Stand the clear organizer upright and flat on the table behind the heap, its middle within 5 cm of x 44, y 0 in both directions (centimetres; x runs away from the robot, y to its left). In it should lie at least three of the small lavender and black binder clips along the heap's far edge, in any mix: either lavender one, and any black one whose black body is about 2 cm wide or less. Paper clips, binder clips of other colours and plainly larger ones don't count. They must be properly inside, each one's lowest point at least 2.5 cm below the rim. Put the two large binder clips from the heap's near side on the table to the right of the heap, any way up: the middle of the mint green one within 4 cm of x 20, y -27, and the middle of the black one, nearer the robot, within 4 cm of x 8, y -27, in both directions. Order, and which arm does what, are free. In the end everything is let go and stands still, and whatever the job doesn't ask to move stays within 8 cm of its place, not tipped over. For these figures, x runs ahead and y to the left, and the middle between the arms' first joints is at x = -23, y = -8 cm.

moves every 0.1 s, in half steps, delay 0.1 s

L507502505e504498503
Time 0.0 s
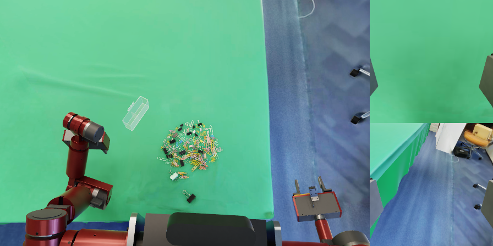C567 R621792314503537593596473507078e616759180 L409791345501600499600499495078e404769301

L529504519501502497500e511494508
L558506534502506495500e522490515
L583510548502508495500e535484522
L608510555504510495500e544478526
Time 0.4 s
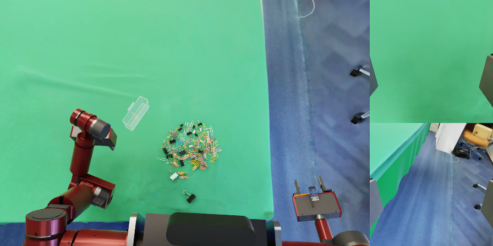C567 R621792314503537593596473507078e616759180 L420793352504600500600496491078e409767304

L629510556506512494500e552472528
L645508555506512494500e559464532
L653506550507514496500e563456531
L658504543508514498500e567452529
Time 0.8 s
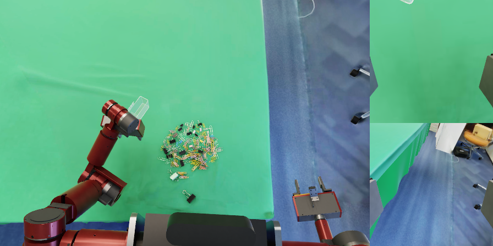C567 R621792314503537593596473507078e616759180 L451795365508600505598493482078e420760310

L655500533511512499500e566448525
L645498527513512499500e566446521
L633496522514510501500e563446515
L619494517514508501500e560444510
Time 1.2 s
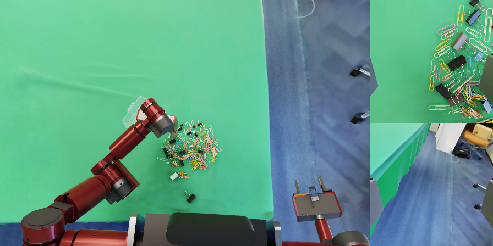C567 R621792314503537593596473507078e616759180 L483796371509599514596495473078e434749314

L599492514515506503500e554450507
L580490513515504503500e545454503
L563490511513504502500e537462500
L543492508510504501500e527472499
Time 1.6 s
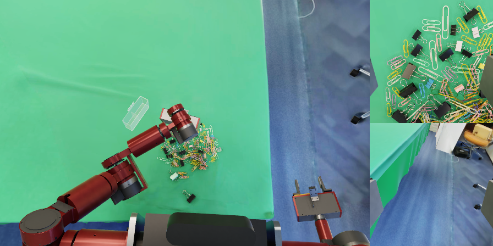C567 R621792314503537593596473507078e616759180 L502794374508597524595499469078e443740316

L523494505e513486499
L508498502e506494499
hold
hold
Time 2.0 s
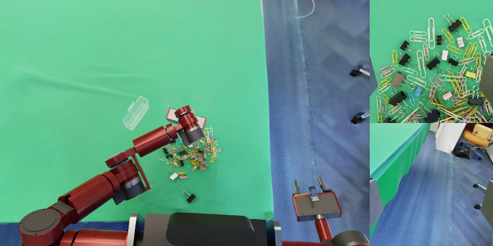C567 R621792314503537593596473507078e616759180 L505794375509596526595500469078e446737315

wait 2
L496504502500496500500e499504498
L489516509502484499500e501508497
L480530513503468501500e503512494
L471540514503460501500e506514490
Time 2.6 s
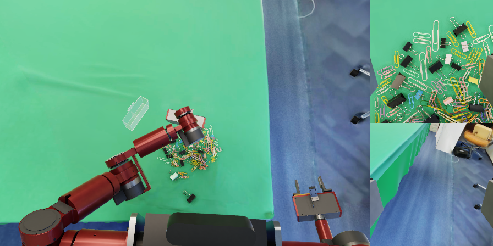C567 R621792314503537593596473507078e616759180 L502797377505596528598501482078e447738314

L470544512504458500500e505518488
L469548510504458500500e507516487
L473542508504462500500e508514489
L478532505504470500500e506510490
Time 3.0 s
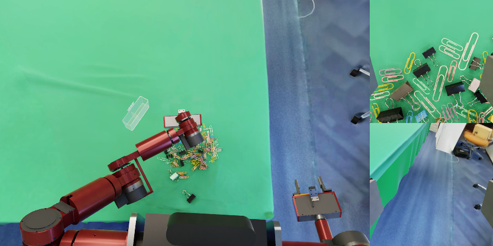C567 R621792314503537593596473507078e616759180 L495806380495594532599500514078e448741312

L487520501503482501500e502508495
L496510497500494500500e499504498
hold
hold
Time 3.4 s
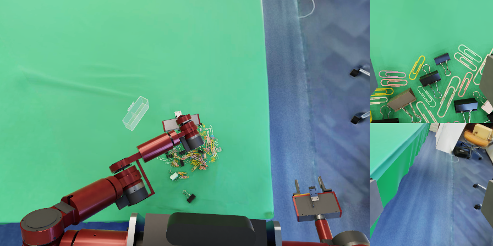C567 R621792314503537593596473507078e616759180 L494809380493594533598500521078e449742312

hold
hold
L500504500500500500460
L500508500500500500460
L502510499500500500468
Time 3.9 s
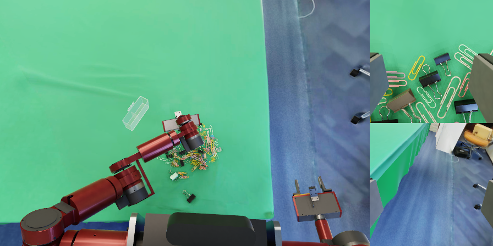C567 R621792314503537593596473507078e616759180 L494809380493594533598500521043e449742311

L502510499500500500486
L502510499500500500494
L500512500
L499512498
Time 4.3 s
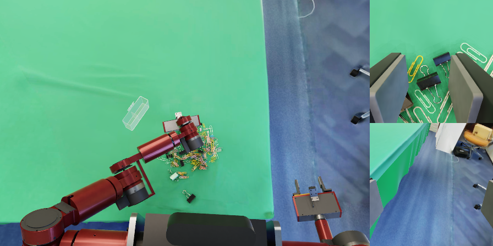C567 R621792314503537593596473507078e616759180 L494812380493594533598500521030e449742311

L499512498
L500510500
L500508500
L500502500500500500485
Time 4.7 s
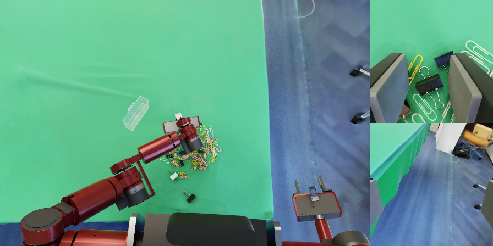C567 R621792314503537593596473507078e616759180 L494814380493594533598500521029e449742311

L500500500500500500485
L500500500500500500495
hold
hold
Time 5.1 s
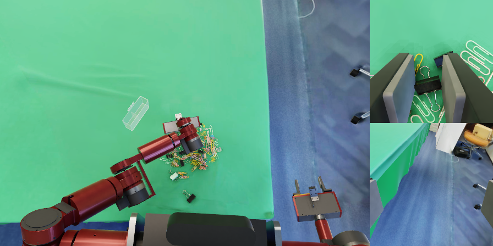C567 R621792314503537593596473507078e616759180 L494814380493594533598500521019e449742311

L500484500500500500506
L500468500
L490456503502516499500
L480448504502532499500
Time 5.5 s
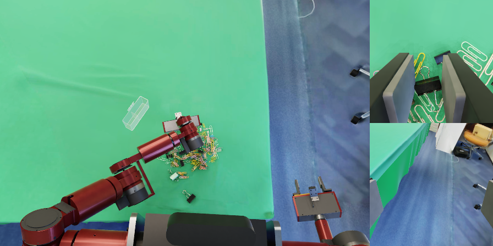C567 R621792314503537593596473507078e616759180 L494807380495594534599500515019e446744312

L461452508500536500500e433528519
L450448509500536500500e429520521
L436446512500534500500
L430446514500536500500
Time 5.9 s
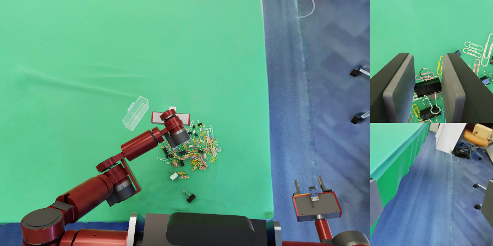C567 R621792314503537593596473507078e616759180 L484796381505594533599500486019e433749315

L456470511503520501500
L485494506
hold
hold
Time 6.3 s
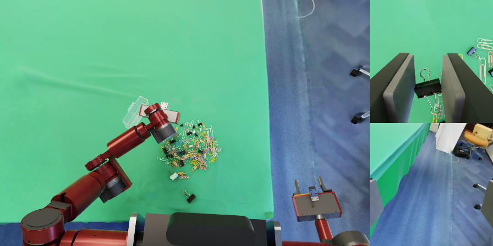C567 R621792314503537593596473507078e616759180 L478792382508594533597500477019e425750317

hold
L489502501500502500500e494502501
L463504507496508500500e470506503
L427506513493516499500e443508504
L400502518497520499500e421512502
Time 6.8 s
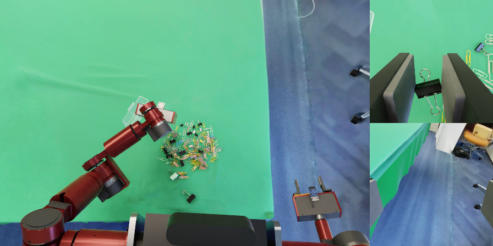C567 R621792314503537593596473507078e616759180 L471793384510595530595499470019e419751317

L384496518500524500500e409510497
L383488516502526499500e409504496
L391480514504522500500e416498494
L412478510505518502500e434496493
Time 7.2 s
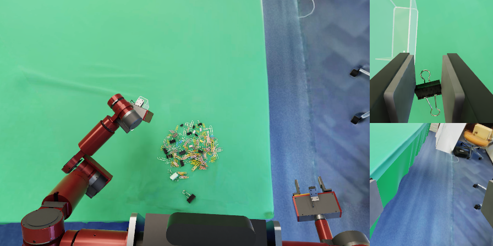C567 R621792314503537593596473507078e616759180 L447790387517594529588499452019e403752317

L447486507504510503500e460496494
L479494503e485498497
L496498500
hold
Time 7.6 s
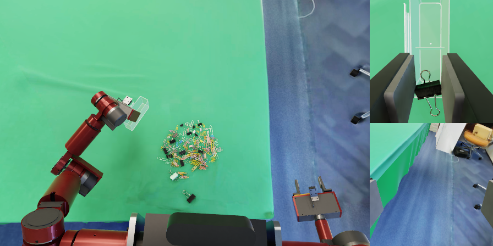C567 R621792314503537593596473507078e616759180 L441788387517594529586500449019e396752316

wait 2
L501512502
L501524502
L500528500
L500524500
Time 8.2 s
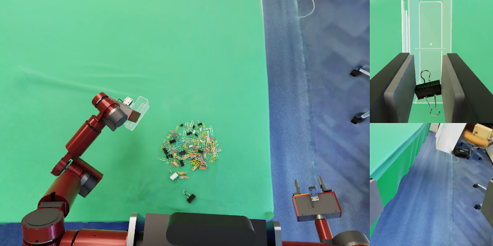C567 R621792314503537593596473507078e616759180 L441792388517594529586500448019e396753315

L500526500
L500528500
L499528498
L499528498
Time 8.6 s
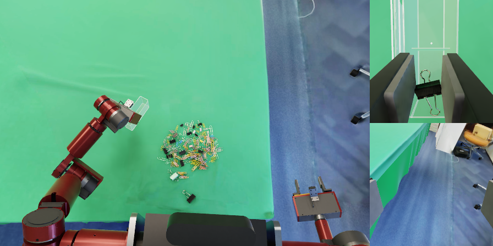C567 R621792314503537593596473507078e616759180 L441797388517594529586500448019e396755314

L499530498
L502530499
L502530499
L499528498
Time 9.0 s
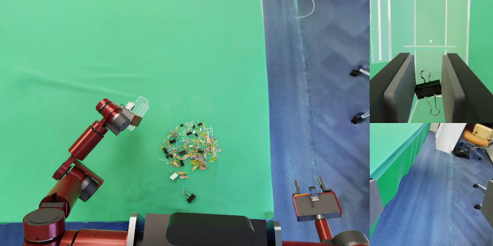C567 R621792314503537593596473507078e616759180 L441804388517594529586500449019e396757312

L499516498499500498514
L499504498
L500502500500498500496
hold
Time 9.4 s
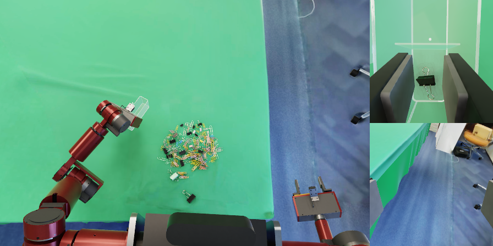C567 R621792314503537593596473507078e616759180 L441805388518594529586500449020e396758311

hold
hold
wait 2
L499452498
L499404498
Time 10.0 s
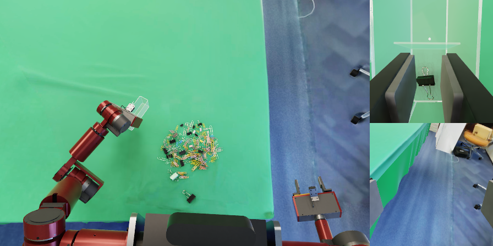C567 R621792314503537593596473507078e616759180 L441802387517594528586499449018e396757312

L520414503507516496515
L539442501510532492515
L521472500504520495500
L501492502
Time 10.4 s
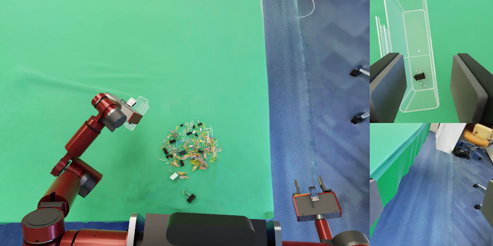C567 R621792314503537593596473507078e616759180 L446789387525592529578499437033e395753315

hold
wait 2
L511504503e507500501
L541516505500506496500e523502505
L583528505498514492500e545502507
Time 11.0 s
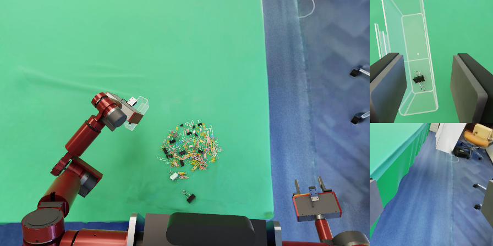C567 R621792314503537593596473507078e616759180 L449790388527592529577498436033e399752316

L617540504500520491500e565498510
L642544501501524490500e580496508
L657546491502526492500e592490506
L667542481505528493500e598486503
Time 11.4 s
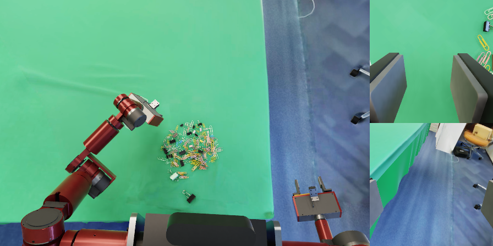C567 R621792314503537593596473507078e616759180 L478800388537589524564494424033e413751317

L664536471505530493500e599480498
L653528466508528493500e595476493
L635518464511524494500e584476490
L611512466510522497500e569476489
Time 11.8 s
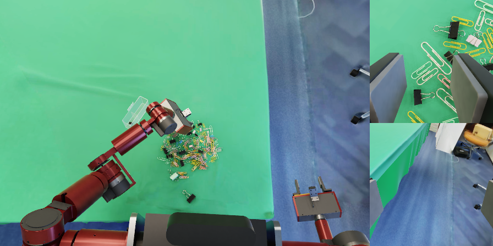C567 R621792314503537593596473507078e616759180 L510807382546586522547497412033e432747316

L581506473508516498500e554476491
L548500483504510500500e531486494
L517500493e512494498
L504498498
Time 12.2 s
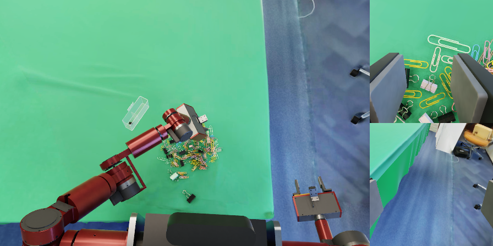C567 R621792314503537593596473507078e616759180 L522808379549585521540500408033e440744315

hold
hold
hold
hold
L500506500500500500481
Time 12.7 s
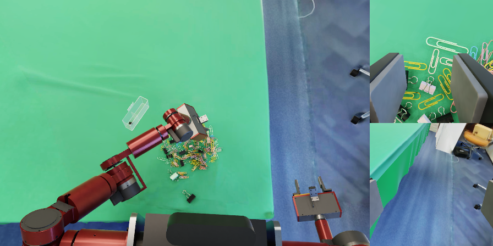C567 R621792314503537593596473507078e616759180 L522808379549585521539500408033e441744315

L500510500500500500481
L502512499500500500494
L502512499
L502510499
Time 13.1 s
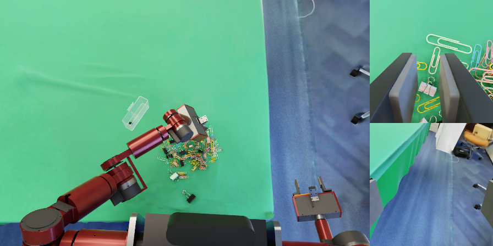C567 R621792314503537593596473507078e616759180 L522810379549585521540500408015e441744315

L500510500
L500508500
L500508500
L502504499500500500491
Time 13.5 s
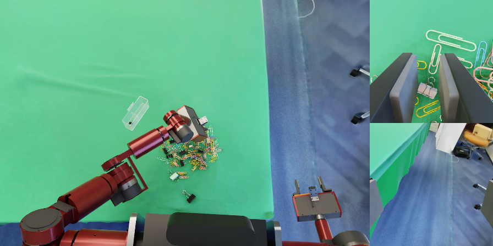C567 R621792314503537593596473507078e616759180 L522812379549585521540500408015e442744314

L502500499500500500491
hold
hold
hold
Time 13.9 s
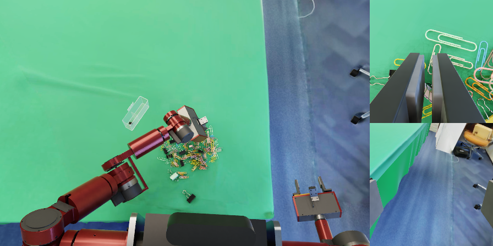C567 R621792314503537593596473507078e616759180 L522812379549585521540500408005e441744314

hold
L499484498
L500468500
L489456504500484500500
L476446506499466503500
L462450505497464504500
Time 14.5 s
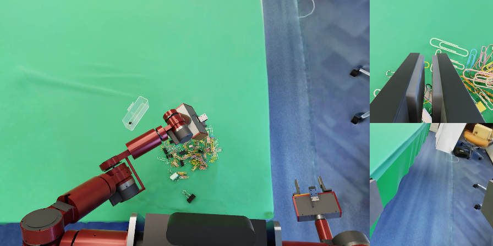C567 R621792314503537593596473507078e616759180 L519803379544586527552500415004e438747315

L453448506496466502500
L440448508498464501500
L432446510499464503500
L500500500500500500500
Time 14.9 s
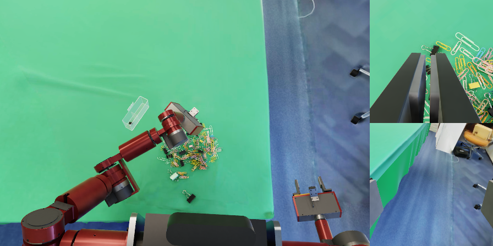C567 R621792314503537593596473507078e616759180 L506792380533587535574499432003e433750315

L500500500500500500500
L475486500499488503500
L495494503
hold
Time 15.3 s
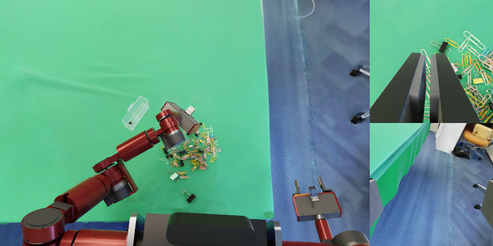C567 R621792314503537593596473507078e616759180 L506792380533587536574500432003e432750315

hold
hold
L500500500500500500540
L500500500500500500540
L500500500500500500540
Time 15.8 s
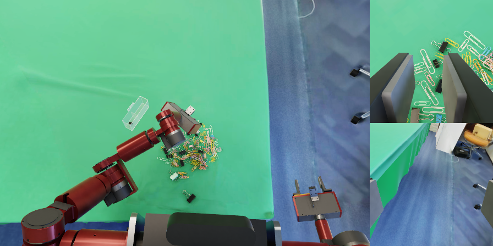C567 R621792314503537593596473507078e616759180 L506792380533587536574500432040e432750315

L500500500500500500530
L500500500500500500514
hold
hold
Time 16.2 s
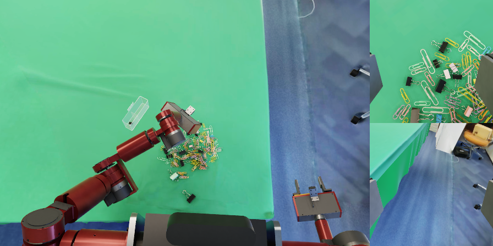C567 R621792314503537593596473507078e616759180 L506792380533587536574500432070e433750315

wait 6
Le501498502
L504506500498508501500e503496501
L509516500497516504500e507492501
L512520498497520504500e510492501
L517522498499524503500e512490500
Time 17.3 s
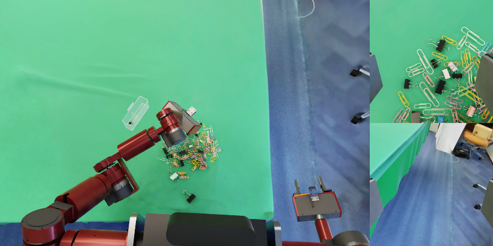C567 R621792314503537593596473507078e616759180 L508795380535588531566500425070e434749315

L520526496498528501500e513490502
L520530491498530501500e514488501
L520528491500532500500e514486501
L522528490499532498500e516486500
